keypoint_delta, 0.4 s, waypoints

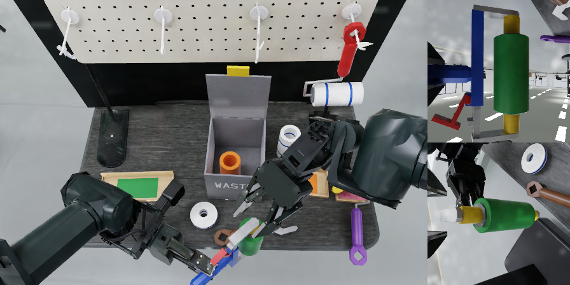R 31 631 218, -57 70 -43, 63 3 -78, 43. L -50 737 160, 87 4 -49, 4 -100 0, 22. Camera 865, -5 85 52, 100 5 0

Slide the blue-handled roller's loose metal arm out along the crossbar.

R482524485530501463476498531 L500500500499522500501478500
